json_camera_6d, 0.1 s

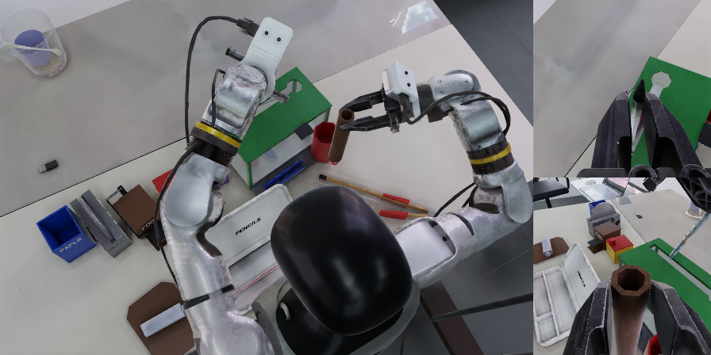R 129 -93 823, -93 21 29, -9 -92 38, 24. L 3 -184 850, 21 -40 89, 89 45 -1, 7. Camera 968, 0 -38 -92
{"right": {"position": [0.129, -0.093, 0.823], "rotation": [-0.344, -0.333, -0.878, -0.085, -0.920, 0.382], "gripper": 0.024}, "left": {"position": [0.003, -0.184, 0.850], "rotation": [0.398, -0.801, -0.447, 0.894, 0.449, -0.007], "gripper": 0.007}}

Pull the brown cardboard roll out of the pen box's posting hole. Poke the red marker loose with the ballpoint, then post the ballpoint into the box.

{"right": {"position": [0.129, -0.093, 0.823], "rotation": [-0.344, -0.333, -0.878, -0.085, -0.920, 0.382], "gripper": 0.000}, "left": {"position": [-0.003, -0.176, 0.868], "rotation": [0.393, -0.808, -0.439, 0.897, 0.443, -0.013], "gripper": 0.000}}
